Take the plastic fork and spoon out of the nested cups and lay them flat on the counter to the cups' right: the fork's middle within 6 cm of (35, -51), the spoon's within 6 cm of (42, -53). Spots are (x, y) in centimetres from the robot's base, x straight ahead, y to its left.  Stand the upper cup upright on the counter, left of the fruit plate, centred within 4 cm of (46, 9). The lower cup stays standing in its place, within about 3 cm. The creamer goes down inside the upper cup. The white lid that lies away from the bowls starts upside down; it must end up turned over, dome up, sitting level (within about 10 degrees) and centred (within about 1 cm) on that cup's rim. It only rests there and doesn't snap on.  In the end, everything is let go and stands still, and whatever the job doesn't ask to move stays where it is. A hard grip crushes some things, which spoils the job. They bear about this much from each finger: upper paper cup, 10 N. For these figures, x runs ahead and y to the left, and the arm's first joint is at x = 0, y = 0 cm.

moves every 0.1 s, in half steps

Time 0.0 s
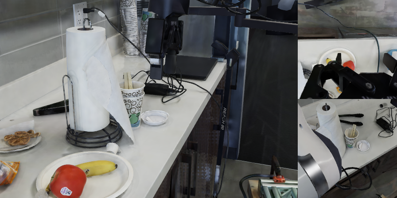C521 R508556412494599485468484407089e632488407

R498502524506484498500
R495506548511468496500
R492508570517456494500
R489506580518450492500
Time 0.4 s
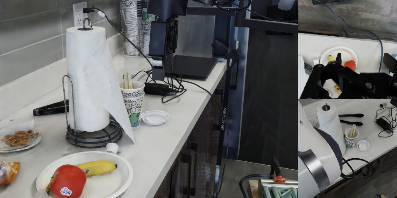C521 R508557418496599490481489402089e630487408

R487504580518446490500
R487504580520444489500
R487502580520444489500
R487502580520444489500
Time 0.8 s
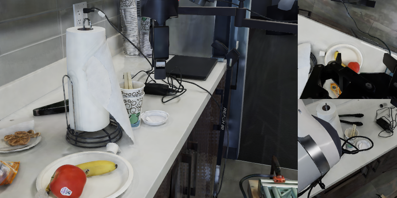C521 R506559430501600500508500400089e624485410

R487502582520444489500
R487500582520444489500
R487500582520444489500
R485500581520444491500
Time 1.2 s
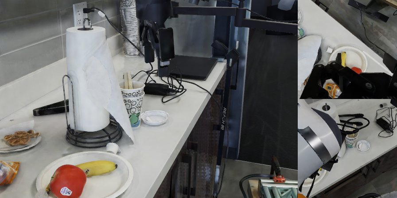C521 R505560442505599511535508406089e620483412

R481502582518444492500
R479502583519444494500
R477504584519444494500
R479504583519444494500
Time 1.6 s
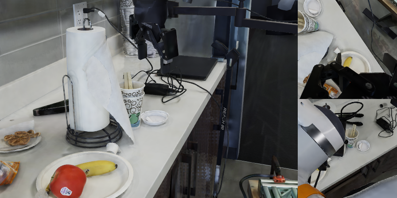C521 R504561454505598521559514420089e618482414

R479504581519444494500
R481504580520444496500
R481506580520442496500
R482508580520442496500
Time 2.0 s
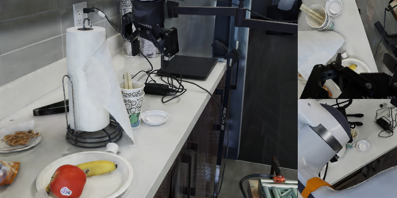C521 R502562466501595532578519441089e616482415

R484510577519442494500
R486510577519442494500
R485510575519444494500
R485510575519444494500
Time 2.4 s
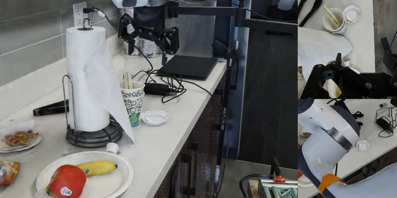C521 R500563478495591540592520466089e616482417

R485510575520444496500
R483510575520442496500
R485510575519442494500
R485510575519442494500
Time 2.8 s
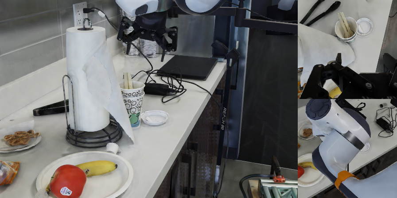C521 R498565490486587547598518495089e616482419

R485510575519444494500
R485510575519444494500
R487508551513460496500
R488506546513462496500
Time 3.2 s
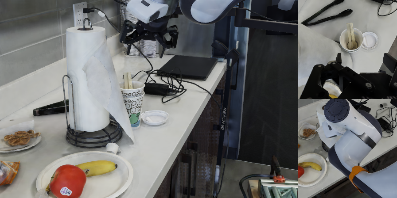C521 R497566500478584549597515517089e616482421

R486504541514462497500
R486504541512464498500
R491504530508474499500
R490504527508476497500
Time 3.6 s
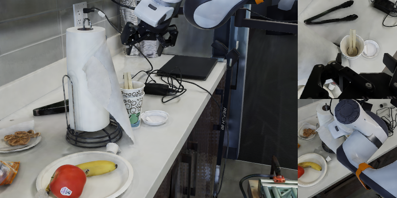C521 R496567507472582550593511534089e614482422

R489502523508478497500
R488500521508478499500
R489498523508480499500
R489498525506482500500
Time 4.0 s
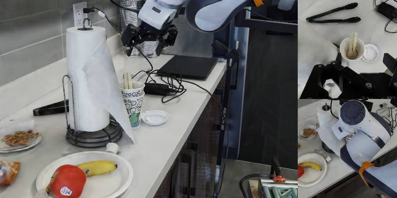C521 R496568509468581550590509542089e614482424

R489496525506482500500
R489496525506484500500
R490494520506488500500
R490494514504492501500
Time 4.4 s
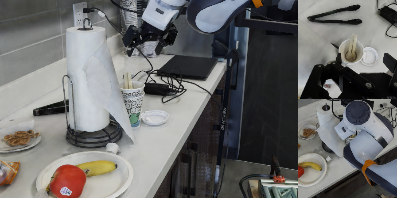C521 R495568512466580549588508548089e613482425

R491494510504494501500
R490492508503494501500
R492492507
R492492507
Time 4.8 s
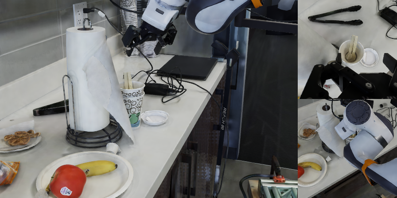C521 R495568512465580549587507549089e613482425

R494494506
R495496504
hold
hold
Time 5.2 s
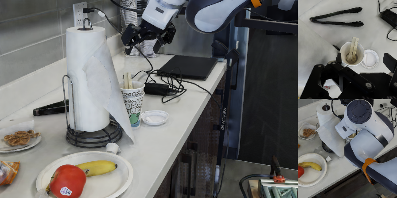C521 R494567513464580549586508550089e613482426

hold
hold
hold
R489522516500506500460
R477544531500510500460
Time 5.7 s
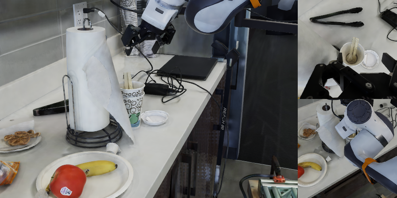C521 R494568513464579549586508550081e611482426

R470554537500512500460
R463566546500516500465
R459568548500518500474
R461564547500518500484
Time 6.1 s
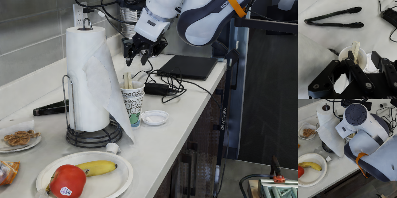C521 R490577519466579551588507547043e598481427

R470546535498514501493
R474540530499512503500
R479534526499510503500
R485532524499508503500
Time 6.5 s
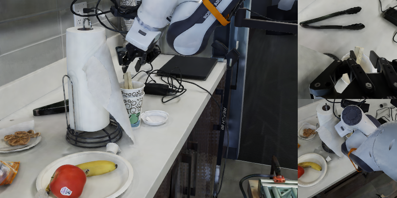C521 R486583523468579553590507543040e585481426

R488530521498506501500
R489526516
R490522514
R492520513
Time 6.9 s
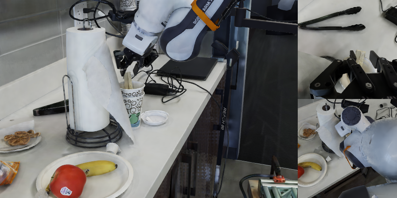C521 R484586526469579553590507543040e578482426

R493520511
R493522511
R496518508
R497514505
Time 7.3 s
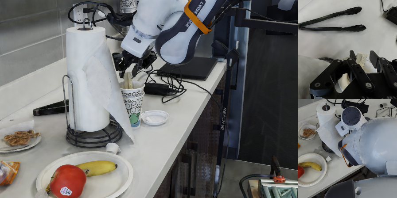C521 R484588527469579553590507543040e574483426

R501510502
R502506499
R501506497
R501504497
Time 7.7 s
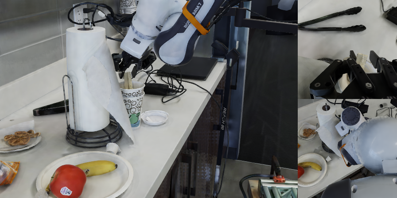C521 R483588528469579553590507542040e573483426

R501506497
R504504499
R504504499
R503504497
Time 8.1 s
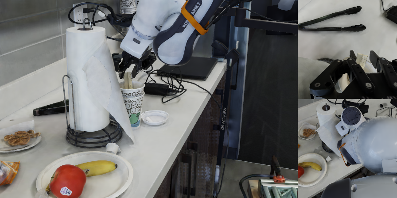C521 R483589528469579553591507542040e573483426

R501502497
R501502496
R501502497
R503502497
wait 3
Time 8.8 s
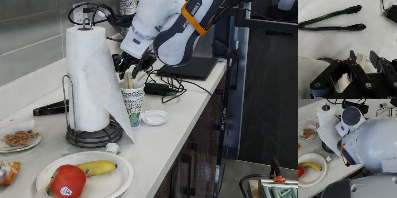C521 R483589528469579553591507542040e573483426

hold
hold
R500498500500500500460
R500498500500500500460
R500498500500500500464
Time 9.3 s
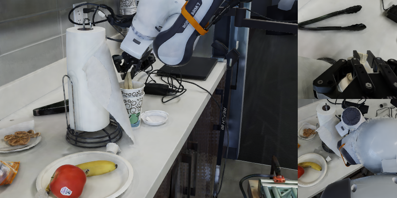C521 R483589528469579553591507542022e573483426

R500498500500500500474
R500498500500500500483
R500498500500500500488
R500498500500500500488
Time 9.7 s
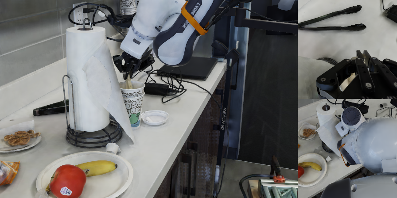C521 R483589528469579553591507542012e573483426

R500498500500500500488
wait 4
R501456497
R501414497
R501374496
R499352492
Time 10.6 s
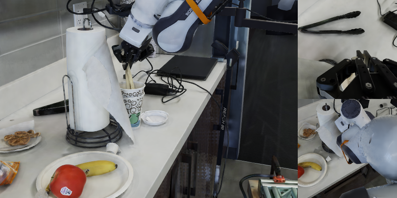C521 R483579528470579553591506542012e581482426

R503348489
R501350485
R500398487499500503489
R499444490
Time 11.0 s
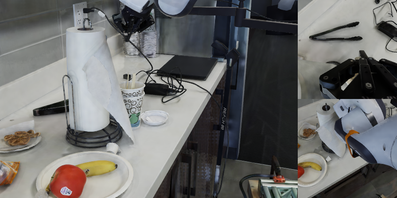C521 R484558527468579552591509541000e595480426

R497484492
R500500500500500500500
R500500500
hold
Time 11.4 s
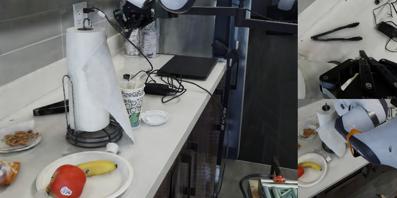C521 R484556527468579552591510541000e597480426

hold
R508524485491510505540
R515548470484520510540
R520564458479528513540
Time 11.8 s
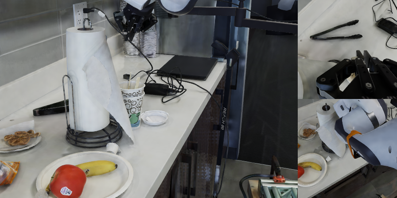C521 R485560525469581551592513536017e597480426

R521566455477528514540
R520556458479526513540
R513534470485518511540
R511526475487516513540
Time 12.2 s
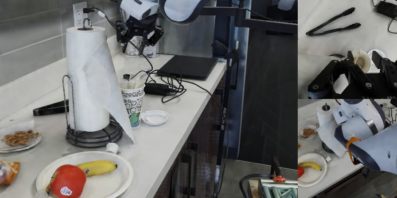C521 R488568520472584547595518525054e598480426

R508522478487516513540
R506524479489514512531
R504522480489514512522
R502520482491512511513
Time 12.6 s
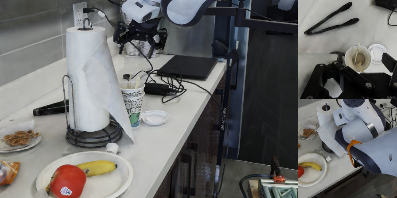C521 R490571518472585545596521519087e599481426

R501518485491512511500
R499518485491512511500
R499516485491512511500
R499512490493508511500
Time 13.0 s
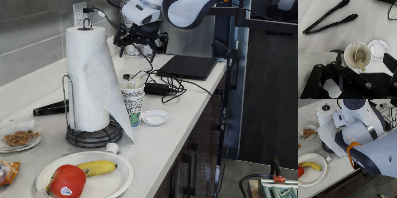C521 R490573516473586543596523515089e599481426

R497506492497506509500
R497502497497506509500
R497502497498506507500
R497500497498504507500
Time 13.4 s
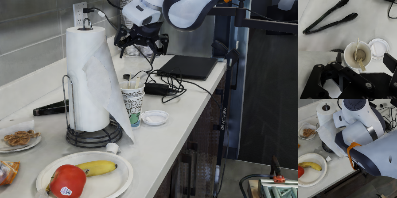C521 R491574515472586543596524514089e600481426

R497500497498504507500
R497502499498504507500
hold
hold
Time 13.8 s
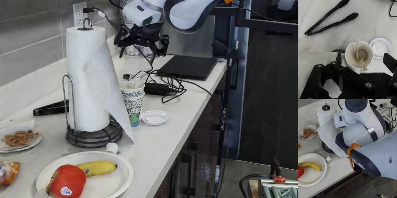C521 R490574515470585543596527512089e600480426

hold
hold
hold
hold
R494520521501498496460
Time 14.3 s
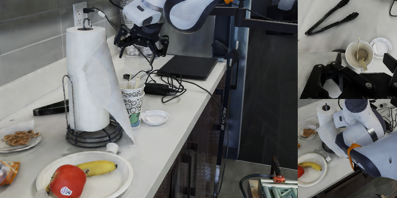C521 R490574515470586542595528512087e599480426

R489538537501496491460
R486552551504494488460
R483544550506494487460
R478540547507496489460
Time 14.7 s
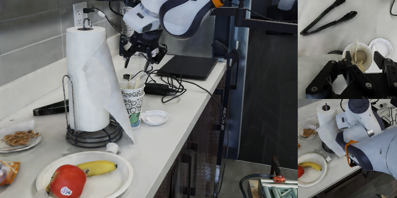C521 R490581519472587541596526512052e593480426

R476534542508496491470
R477530539506496492479
R480526536506496492489
R482520534508496493500
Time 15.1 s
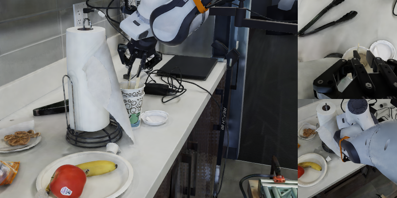C521 R488586522473587541596525511026e584481426

R482516529508494493500
R484514527506494494500
R485512526506494494500
R485512526506496494500
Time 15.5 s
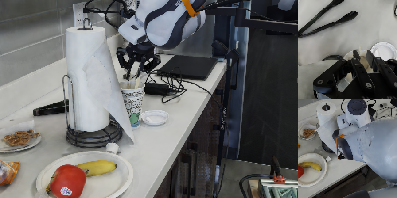C521 R488588524473587541596524512026e579482425

R487508523506496494500
R487504519506496494500
R487500517507494496500
R488496515505494496500
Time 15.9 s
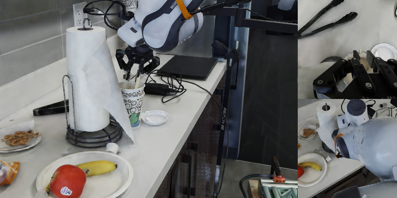C521 R487590525474587542596524511026e576482425

R489496512505494496500
R489494512505494496500
R491496510505496496500
R494498506
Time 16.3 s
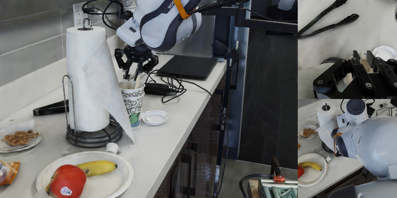C521 R486589526474586543596522514026e575483425

R497500505
hold
hold
hold
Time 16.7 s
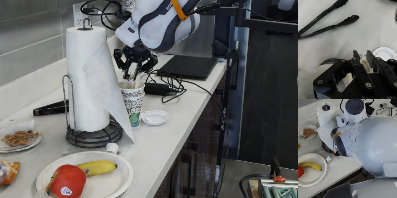C521 R486589527474586544597521514026e574483425

hold
hold
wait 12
R501500496498500501474
R501500497498500501474
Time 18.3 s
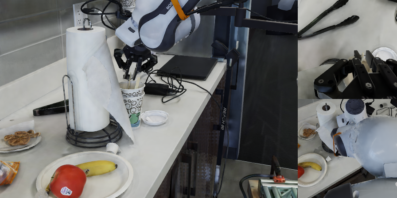C521 R486589527474586544597522514018e574483425

R501502497498500501478
R501502497497500499487
R501504497
R501504497
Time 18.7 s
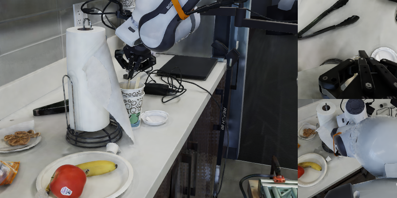C521 R486589527474586543597522514003e574483425

R501502497
hold
hold
hold
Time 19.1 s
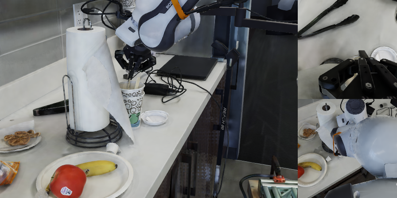C521 R486589526474587543597522514003e574483425

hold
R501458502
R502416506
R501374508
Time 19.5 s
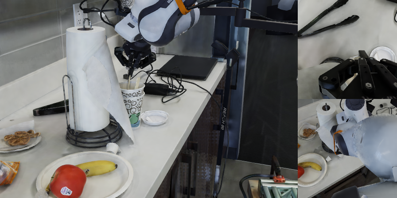C521 R486584526475587542597520515001e578482425

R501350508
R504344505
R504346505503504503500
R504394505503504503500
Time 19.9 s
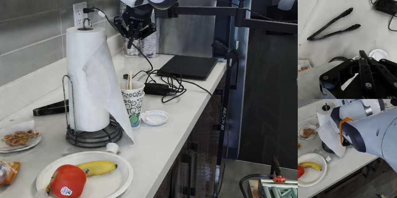C521 R486562526473587540596522516000e591481426

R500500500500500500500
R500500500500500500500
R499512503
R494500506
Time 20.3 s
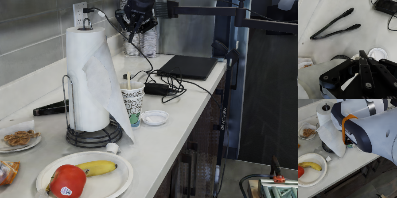C521 R487560525473588539596522517000e594480426

R494498506
R494498506
R501520491504500501540
R508538478507500502540
R513552468507500502540
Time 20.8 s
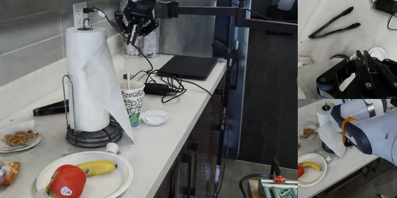C521 R487561524473588539596521518012e594480426

R512542473508502504540
R513536475506502506540
R512530479506502506540
R513528481506502506540
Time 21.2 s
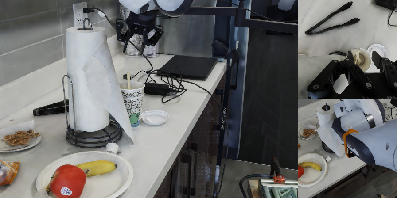C521 R489568520474587541596520519053e597480426

R511526482504502507540
R508522485504502507531
R506520487504502507522
R507518489506502506513
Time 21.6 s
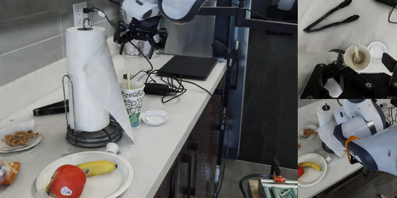C521 R490571517473587541596521520087e598480426

R507518489506504506500
R507518489504504507500
R504512492504504505500
R503508497504502505500
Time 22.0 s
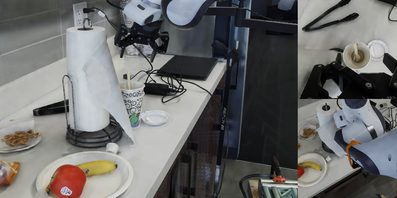C521 R491573516472587542596521520089e599480425

R500504500504502505500
R501502502504502505500
R501502502504504505500
R501504502504504505500
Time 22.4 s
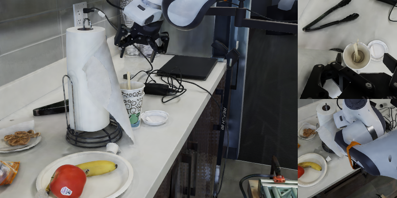C521 R491573516472586543596521520089e600480425

R500504500
hold
hold
hold
